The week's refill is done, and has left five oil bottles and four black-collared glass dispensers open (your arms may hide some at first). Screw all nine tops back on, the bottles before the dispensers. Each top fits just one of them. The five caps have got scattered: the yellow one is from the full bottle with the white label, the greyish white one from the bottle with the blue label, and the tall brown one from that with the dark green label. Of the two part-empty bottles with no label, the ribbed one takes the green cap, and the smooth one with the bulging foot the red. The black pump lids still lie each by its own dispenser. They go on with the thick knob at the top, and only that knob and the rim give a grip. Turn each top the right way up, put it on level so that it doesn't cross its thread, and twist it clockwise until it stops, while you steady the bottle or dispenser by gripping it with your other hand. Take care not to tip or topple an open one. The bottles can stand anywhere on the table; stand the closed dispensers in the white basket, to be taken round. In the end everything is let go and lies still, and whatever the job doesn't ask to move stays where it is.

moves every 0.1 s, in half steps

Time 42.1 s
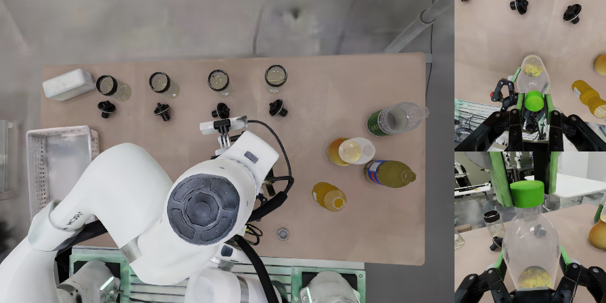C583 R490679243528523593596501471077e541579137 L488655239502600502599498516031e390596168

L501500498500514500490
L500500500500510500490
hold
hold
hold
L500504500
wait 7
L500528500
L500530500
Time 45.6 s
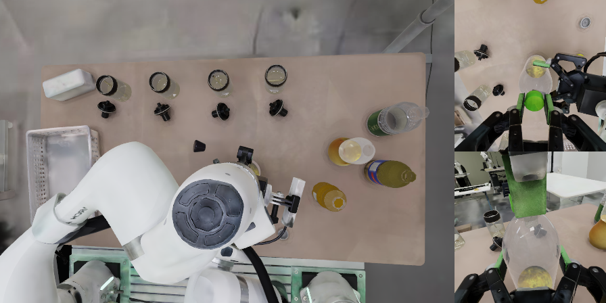C583 R490679243528523593596501471076e541579137 L489657238502600502476502403031e388596170

L498512506
L498514506
L500500500500500500490
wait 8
L500504500
L500504500
hold
hold
hold
hold
hold
hold
L500524500
L500526500
L500526500500512500490
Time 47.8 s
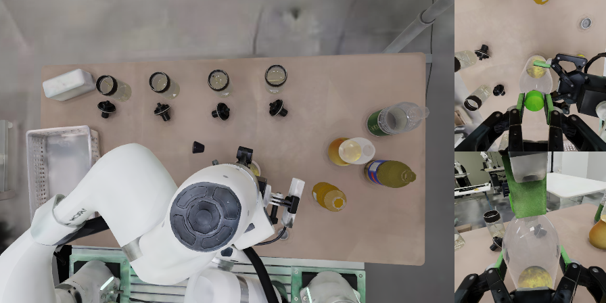C583 R490679243528523593596501471076e541579137 L489657238503600503475503403031e387595170

L500520500499524502490
L500516500498528504490
L500512500498528504490
L499510502499534502490
L501508503501538503490
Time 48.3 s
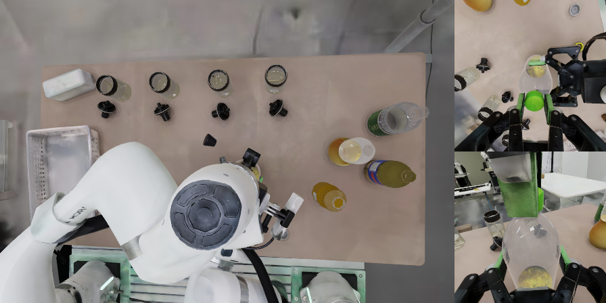C583 R490679243528523593596501471076e541579137 L489657238502600502449503414031e387595171

L501508503501552503490
L501508503501566503490
L501508503499570502490
L501506503501570503490
L504510502502570501490
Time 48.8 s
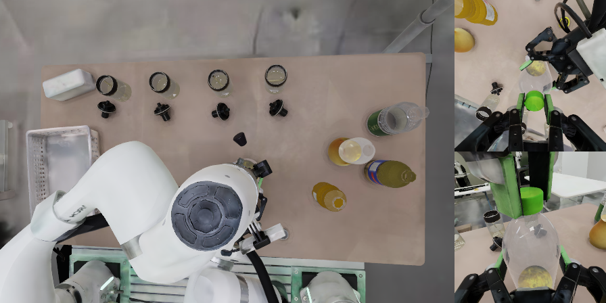C583 R490680243528523593596501471076e541579137 L489657238501600502412502452031e387596172

L500500500500500500490
L500500500500500500490
L503500499502516501490
L500500500500510500490
hold
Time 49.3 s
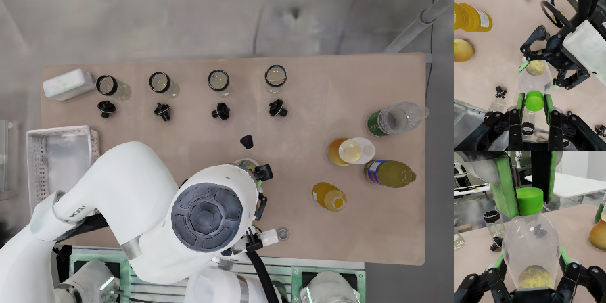C583 R490680243528523593596501471076e541579137 L489657238501600502407502464031e386595172

hold
hold
L500504500
hold
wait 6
L502524501
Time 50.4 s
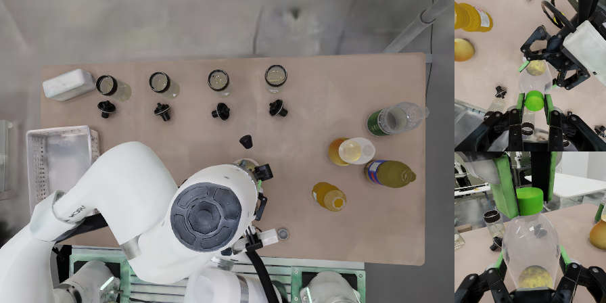C583 R490680243528523593596501471076e541579137 L489657238501600502407502464031e386595172

L502526501
L502524501499512502490
L500518500499524502490
L500500500500500500490
L500500500500500500490
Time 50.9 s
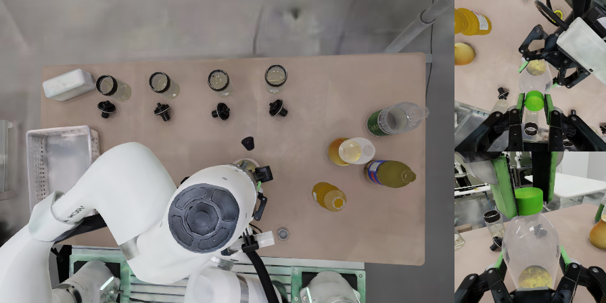C583 R490680243528524593596501471076e541579137 L489657238502600503405503469031e386595172

L500498500
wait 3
L500494500
L500490500
L500490500
L500492500
L500492500
L500492500
L500492500
L502492501
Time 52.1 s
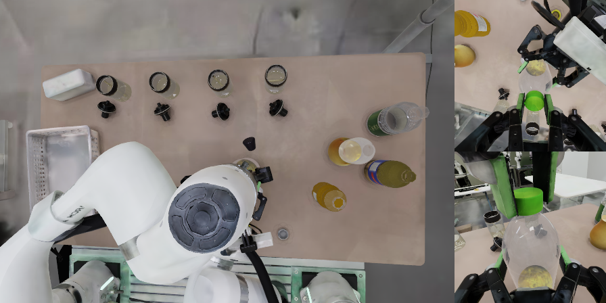C583 R490679243528523593596501471076e541579137 L488657238501600503404502472031e386595172

L502494501
L502494501
R501504498 L500496500
R501504498
R501506498
R501506498
R502506496 L500498500500500500518
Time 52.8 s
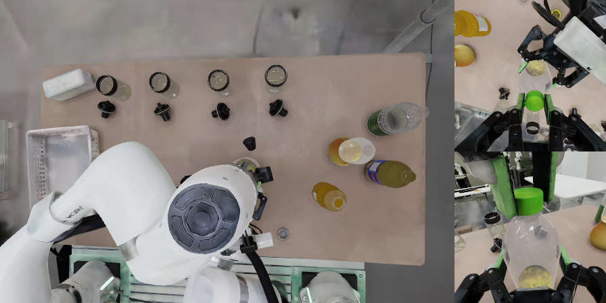C583 R490679244529523593595501470076e541579137 L489656238501600503404502472031e386595172

R502506496 L500498500500500500518
R502508496 L501498498500500500518
L499508497499500502512
L502520501
L503512503
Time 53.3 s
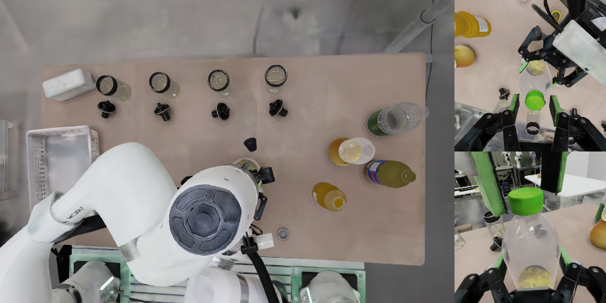C583 R490680243528524593596501471076e541579137 L489656238501600503404502472049e386595172

hold
hold
hold
hold
hold
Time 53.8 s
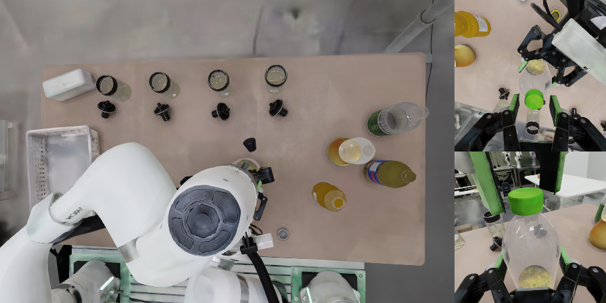C583 R490680243528524593596501471076e541579137 L489656238501600503404502472049e386595171

hold
L496470498
L492442494
L487426490
L470450474
L454476464
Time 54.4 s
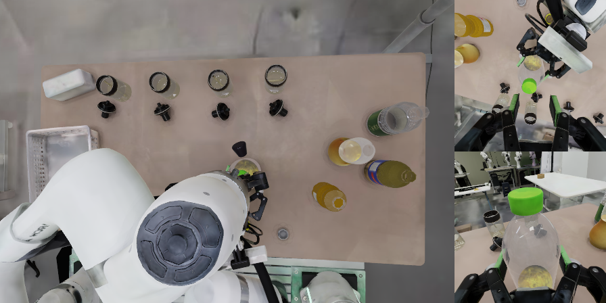C583 R490680243528524593596501471076e541579137 L485644235501600503404502471049e383593169

L440484456
L440478458
L444482457
L446484458
L444482457
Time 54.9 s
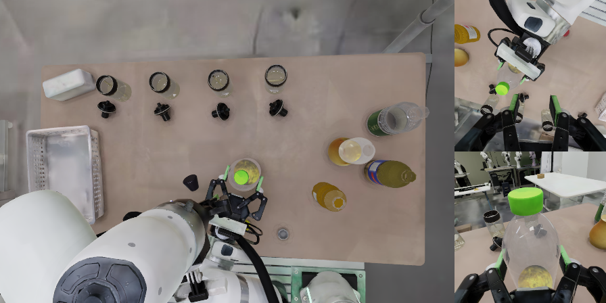C583 R490680243528524593596501471076e541579137 L470639224501600503404502471049e370583155

L442480458
L443482459
R505488504500504500490 L443484459
R510478508 L444484457
R512468512501506498490 L442482458
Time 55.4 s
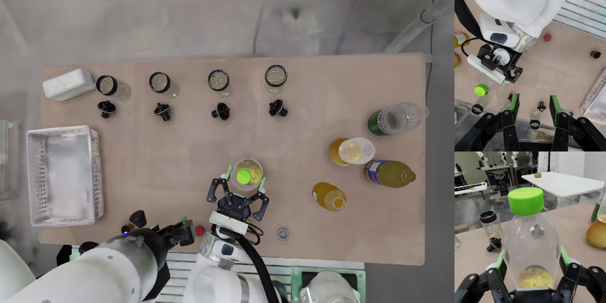C583 R491679243531524592595500468076e541579137 L457634215501600503404502471049e359578143

R525470528503510499490 L442480458
R540482538502518501490 L442480456
R547488548502520501490 L444482457
R545488549502520501490 L468492474
R548486546503520499490 L490500492
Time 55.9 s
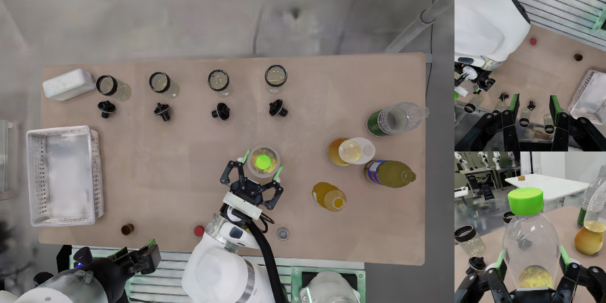C583 R504677252546524585588501453076e541579142 L443629206501600504404502471049e349578130

R543488542503518499490 L506506502
R544488544503518499490 L504502502
R545484547503520499490 L499496497
R544486544502518501490 L500498496
R542488546502518501490
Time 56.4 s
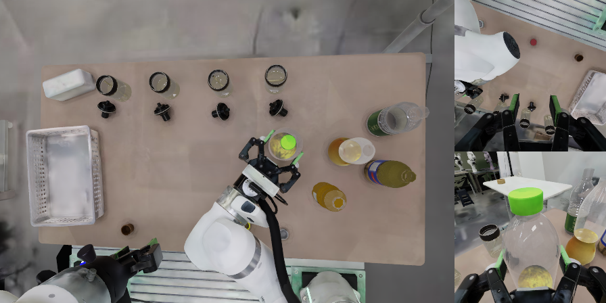C583 R516677261559524577579500439076e540579150 L444629206501600503404502472049e349578130

R548486546503520499490
R546486545503520499490
R543488548503518499490
R546484545503520499490
R547484543503518499490
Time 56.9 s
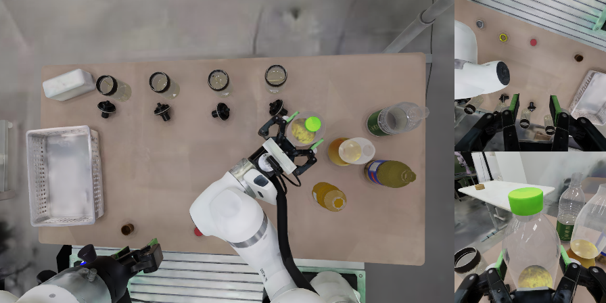C583 R531677271574524563565500424076e540582161 L444629206501600503404502472049e349578130

R545488549500518500490
R548486546503520499490
R546486545503520499490
R547486548503518499490
R550484547503520499490
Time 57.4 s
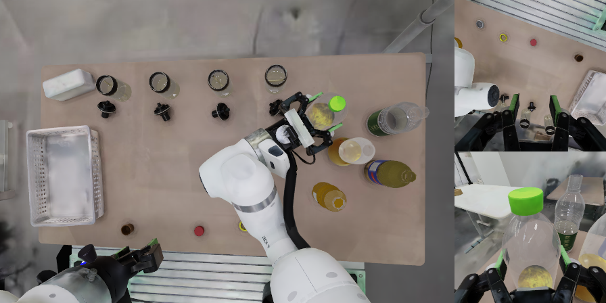C583 R544677280584524549551500414076e540586172 L444629206501600503404502472049e349578130

R548484546501518498490
R545488549501518498490
R548486546503520499490
R549482544503520499490
R549486549502520501490
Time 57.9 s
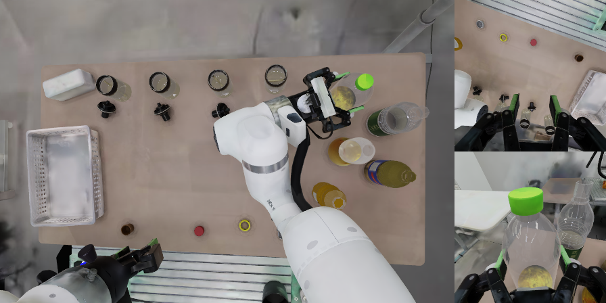C583 R556677290591524535536500407076e541591182 L444629206501600503404502472049e349578130

R550486547503520499490
R546484545501520498490
R550486547501518498490
R551484545503520499490
R549482544503520499490
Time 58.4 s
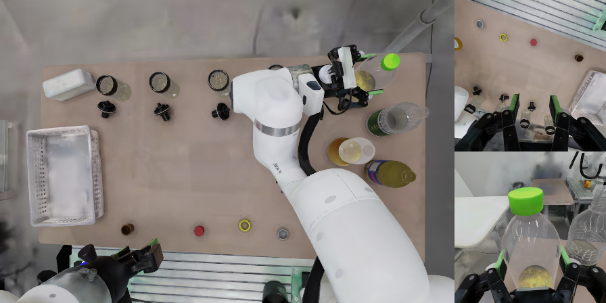C583 R568677299595524518519500402076e542599193 L444629206501600503404502472049e349578130

R554486542501518498490
R556488538501516498490
R553486533503512499490
R558488526503508499490
R558490518
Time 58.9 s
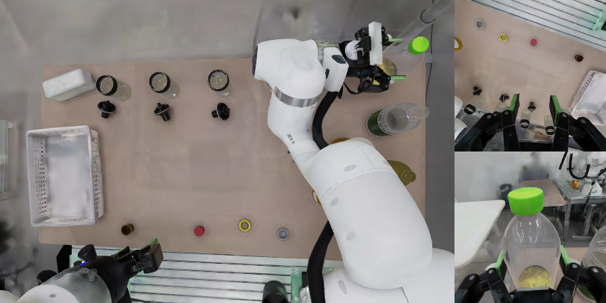C583 R583678306597524505505500400076e545607201 L444629206501600503404502472049e349578130

R548490514501502498490
R544488514
R535486510
R537488509
R536488508
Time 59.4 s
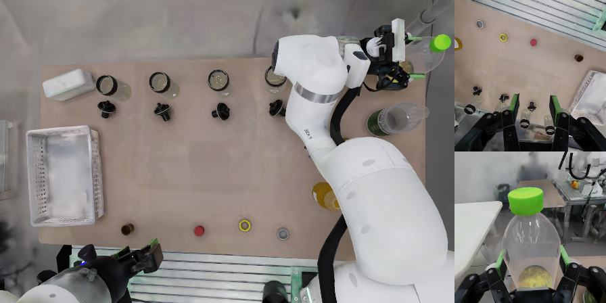C583 R594679307597524503504499400076e548608202 L444629206501600503404502472049e349578130

R525484508
R517484507
R517488507
R518490508
R516490509
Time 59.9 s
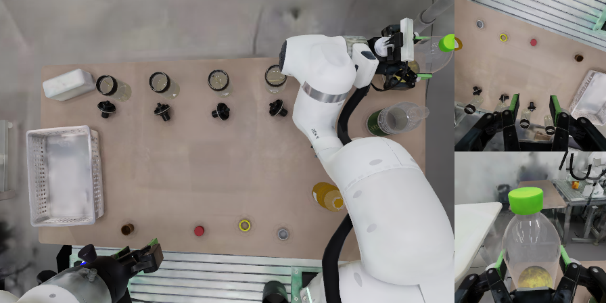C583 R597679307597524503504499400076e549607202 L444629206501600503404502472049e349578130

R510496508
R506502507
R506504507
R506504507
R506504507
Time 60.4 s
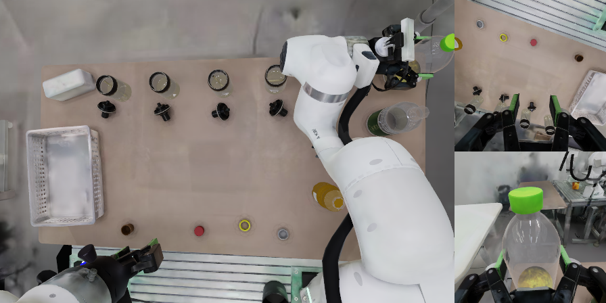C583 R597679307597523504504499400076e549607202 L444629206501600503404502472049e350578130

R506504507
R506504507
R506504507
R506504507
R506504507
R506504507
R506504507502498501514 L514526497500492500500
R506504507502498501507 L530552495498484499500
R506504507502498501507 L542570494498482499500
R506498507 L527544498501488498500
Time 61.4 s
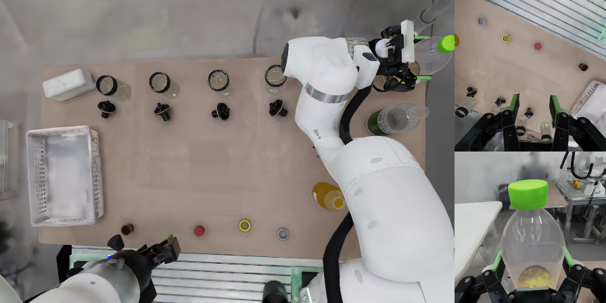C583 R598681308597524504504500400083e549608202 L450639205501600502407502462049e352578133

R481482505 L523538497501488498500
R456482501 L528546494500484500500
R442484498 L540568493500482500500
R462490497 L529546499500488500500
R470490500 L522540498500488500500
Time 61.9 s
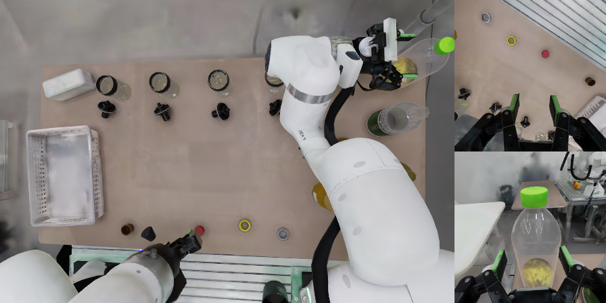C583 R589678308597523505505500400083e545608202 L457651204501600501413501451049e356578137

R463490500 L528546496500484500500
R444488498 L541568495500482500500
R460490496 L529548499502488501500
R469492496501500503465 L522536498503488499500
R467488495500496506466 L528542496501484498500
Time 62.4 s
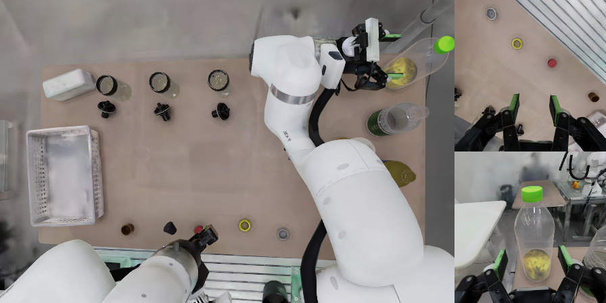C583 R579676308597524506506500400076e542607201 L464662202501600501421501439049e361579141

R447484491501494509468 L539566495500482500500
R463486489500496504477 L529550499500488500500
R479492487501492509485 L527540498500488500500
R485492485501486513494 L528542496500484500500
R474484478500482520500 L539564495500482500500
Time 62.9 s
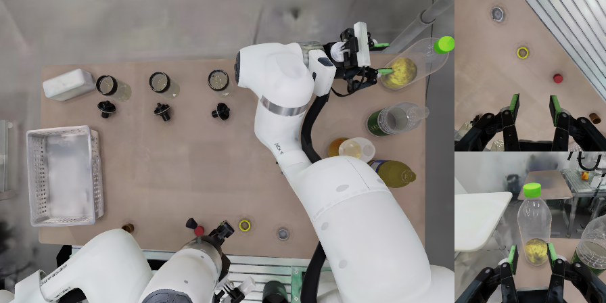C583 R571674306594532513513501401048e542602196 L471674201500600500429500430049e366580147

R484486480500488511500 L529548499500488500500
R488496486500488511500 L524536499500488500500
R486498488501486513500 L529540497500484500500
R477486482501482518500 L539562495500484500500
R486484481499488513500 L529548499501488498500
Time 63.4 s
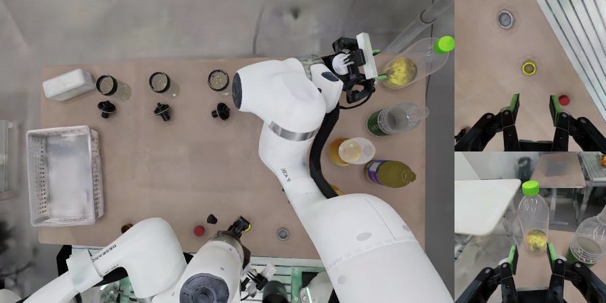C583 R565670301586544526527505404048e545591183 L480690200500600499440500420049e375584156

R490496487498492510500 L519528501501490498500
R490500492499492508500 L515522500502490501500
R489494491501492509500 L519532497500492500500
R492492488501492507500 L519528501500494500500
R495496491500494506500 L512516503500494500500
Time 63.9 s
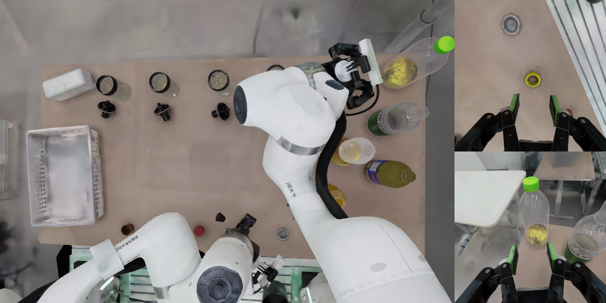C583 R562669299581550531533506406048e546587177 L485697199500600499446499416049e380587161

R496498494500496504500 L508510501
R496496494500498504500 L507512499500496500500
R495498496498496504500 L507512503
R495498496 L510512502501496498500
R498496495500496504500 L509514499
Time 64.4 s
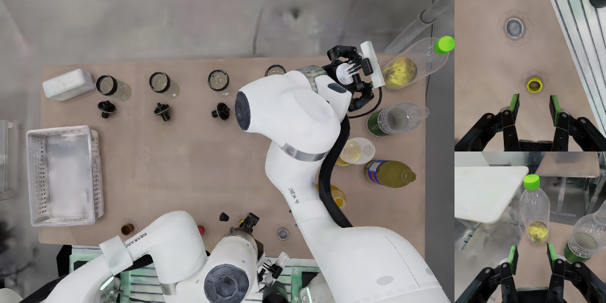C583 R561669299578552534535507407048e547586174 L487700199500600499449499414049e382589162

R497498497 L506508500
R502498496
hold
hold
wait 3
R482488486499490508500 L496530500500498500500
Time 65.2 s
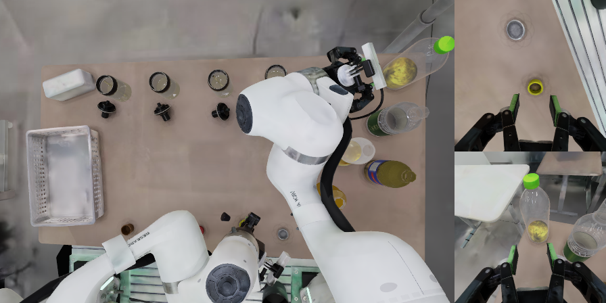C583 R560668298576554535537508407048e547585171 L487701199500600499450500414049e382589163

R464480472497480518500 L494560500499496502500
R472478469498484516500 L498554499
R480484470499484517500 L504532502
R471494481500478522500 L502514501
R465482470501472529500 L498520499
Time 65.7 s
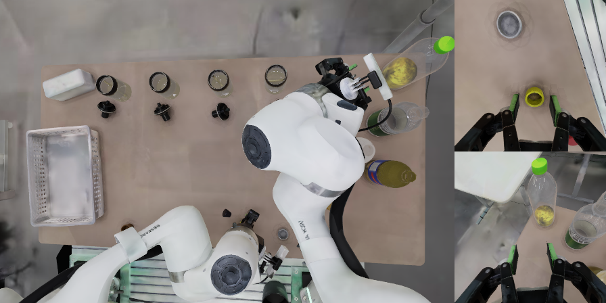C583 R552665293561565545550514414048e548580159 L486710199499600499451499413049e385592165

R469476461501472529500 L502522501
R464486468499472528500 L501508503
R467486471499472528500
R465482470499474528500 L503498499501500498460
R463482465499474528500 L502498501501500498460
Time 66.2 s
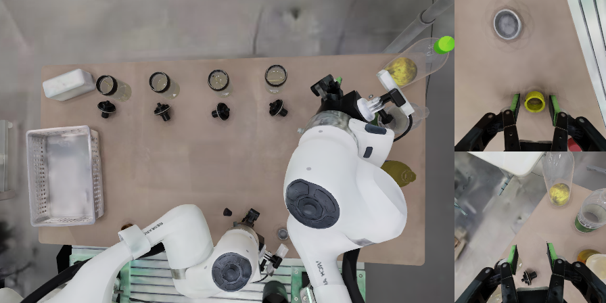C583 R542658285527577558565530430048e551578138 L487713199500600499451499413042e386592166

R463484465500472526500 L500498500502500501460
R462482467501472529500 L498500499502500501463
R464482468501472529500 L498488499500500500469
R460482466499472528500 L500478500500500500469
R461482469499472528500 L499458502498500499469
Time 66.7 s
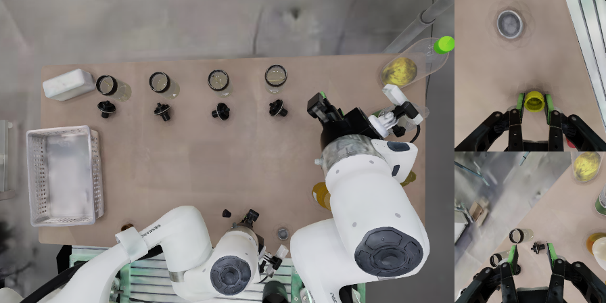C583 R533654278497579561571545445048e559579128 L487711199500600500451500413031e385592165

R459482468498472530500 L500446500
R461482469498472530500 L499438513495498487490
R462482467499470528500 L497436523493496475490
R462482467499470528500 L493446532490494466490
R462482467498472530500 L494452530489492463490
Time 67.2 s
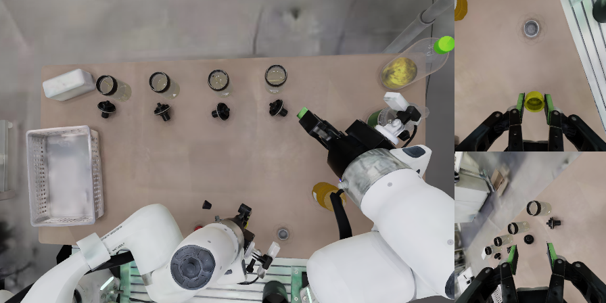C583 R523648269460573555568564464048e579584123 L486695205518598495455504411031e375585160

R459482468501472529500 L500454526489492463490
R459480468501472529500 L498452530489494463490
R461482469499472528500 L498450530489494463490
R463482469499470528500 L498450530490494461490
R462480471499472528500 L498450530490494461490
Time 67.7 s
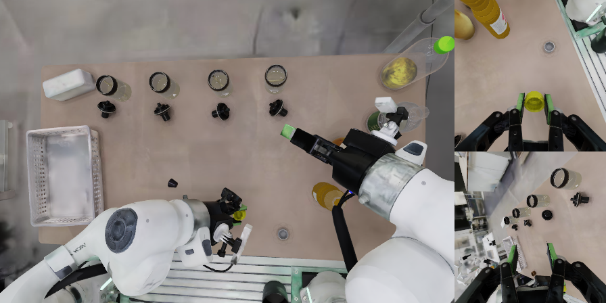C583 R513643262432560542558579480048e598592126 L486682213550586489464509407031e368581154

R461480469500472530500 L498448530489492463490
R461480469501472529500 L500448532489492463490
R461480469499472528500 L498448532491494464490
R462480471499472528500 L498448532492494462490
R462480471499472528500 L498448532490494461490
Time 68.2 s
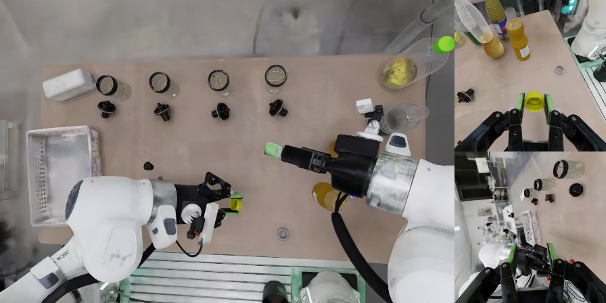C583 R503637253411540523540592492048e613605133 L485668222576564488475511404031e364580151

R462480471498472530500 L500448532490494461490
R463480469499472528500 L497448533489492463490
R462480471501472529500 L500446532491492464490
R463482469501472529500 L500446532492494462490
R476490484499482517500 L499448534492492462490
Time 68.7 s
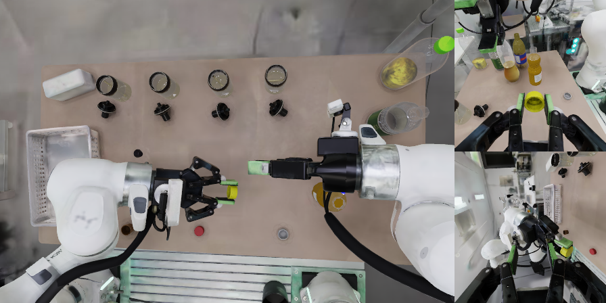C583 R494632246401517500517599500048e623617145 L485654231593535489485509401031e362580152

R493498497498494506500 L496450535492492462490
L499450534491492464490
R500504496 L499448534489494463490
R499504497 L499452534490494466490
R497504497 L498460530494494472490
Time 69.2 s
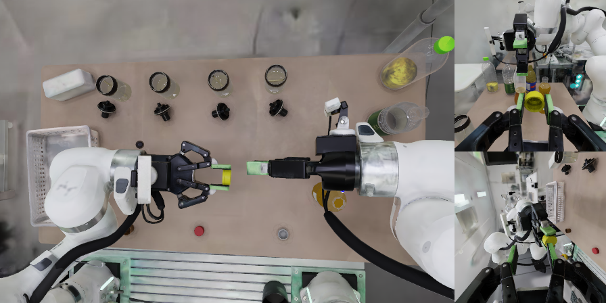C583 R494631246401516499516599499048e624619147 L483642240600504494494503400031e361581156

R498504499 L500470522497494477490
L500482511497498486490
L500488511498498490490
L499484513498498490490
L501480513496498488490
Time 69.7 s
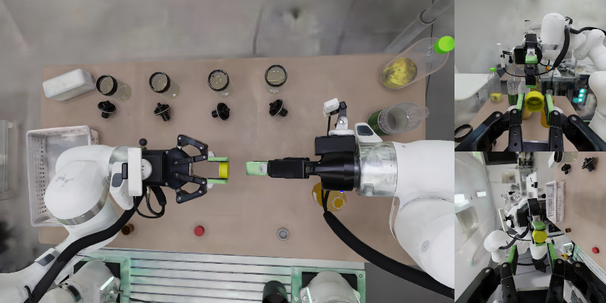C583 R493632245401516499516599499048e624619147 L483637243600492497497501400031e361581159

L500486511498498488490
L500488511498498488490
L501486509498498490490
L501488509498498490490
L499490508499498493490
